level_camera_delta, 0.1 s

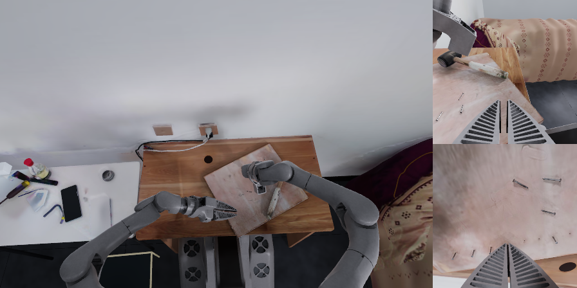R 135 1258 531, -13 89 43, -97 -1 -25, 0. L 63 1211 308, 84 54 1, 2 0 -100, 11. Camera 1302, -1 88 47, 100 1 0

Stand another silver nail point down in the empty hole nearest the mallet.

R500504499500500500500 L500500500500500500501
